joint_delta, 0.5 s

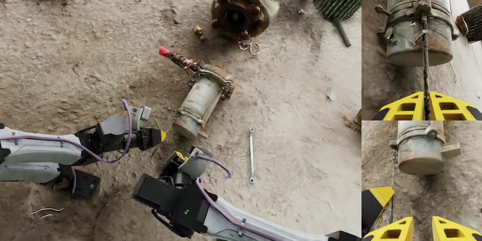R joints 85 85 60 -49 48 96, 147 -25 153, 75 13 -64, -15 -92 -36, 17. L joints -44 73 11 40 9 -58, 217 60 91, 54 -76 -37, -20 -54 82, 5. Camera 0 -13 747, 40 4 -91, 30 -95 9

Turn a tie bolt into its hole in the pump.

R500500500500500500501 L510516509505509504495
